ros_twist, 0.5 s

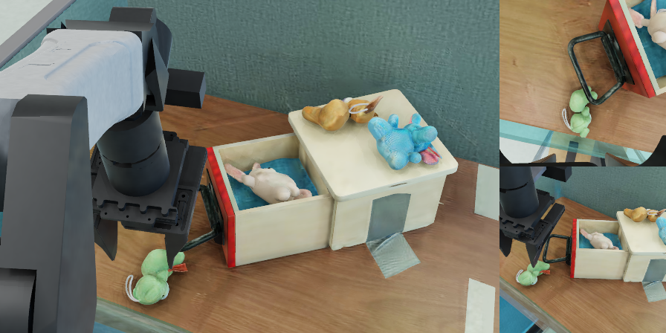R 201 72 95, 23 8 -97, 23 -97 -3, 57. Camera -181 -201 652, 67 27 -69, 38 -93 0

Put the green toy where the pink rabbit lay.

twist: {linear: {x: -0.004, y: 0.002, z: -0.001}, angular: {x: 0.01, y: 0.00, z: -0.01}}
gripper: {position: 0.057}
